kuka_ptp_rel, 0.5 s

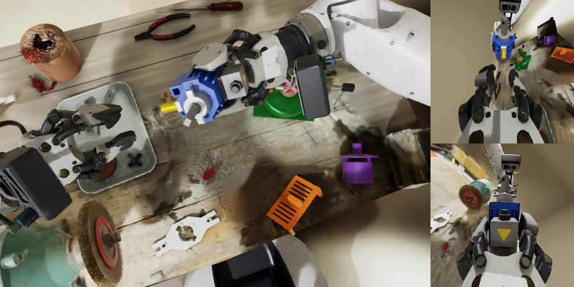R joints 23 -69 -26 -58 -49 -37 -66, 492 53 321, -21 98 5, 74 12 67, 65. L joints -57 -42 71 -86 37 -25 67, 481 175 317, 20 -98 -6, -79 -12 -60, 27. Camera 344 107 703, 19 -11 -98, -31 -95 4

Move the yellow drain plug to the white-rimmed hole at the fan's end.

R: PTP_REL {A1 0.01, A2 -0.09, A3 -0.06, A4 0.06, A5 0.04, A6 -0.04, A7 -0.06}
R: GRIP(24.0)
L: PTP_REL {A1 0.74, A2 -0.95, A3 -1.41, A4 -0.96, A5 -0.88, A6 2.27, A7 -0.29}
L: GRIP(28.3)
